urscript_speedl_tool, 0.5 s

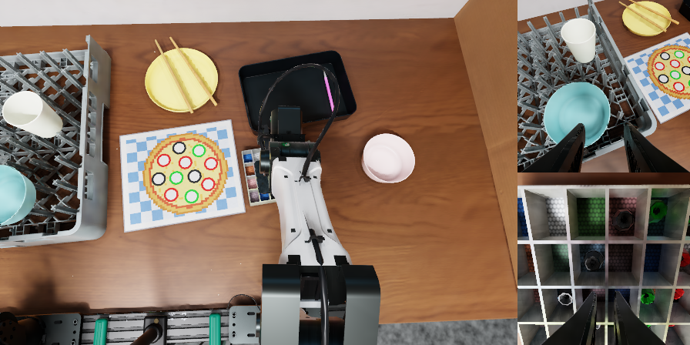R 53 659 170, -3 99 15, 99 1 17, 13. L -442 434 50, 16 67 73, 97 5 -26, 30. Camera 699, 2 96 27, 100 -2 0

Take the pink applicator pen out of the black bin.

speedl(in_tool([0.031, 0.005, -0.058, -0.01, 0.07, 0.00]), a=5) # right
rq_move(194) # right
speedl(in_tool([0.050, 0.039, 0.053, 0.01, 0.39, 0.57]), a=5) # left
rq_move(172) # left
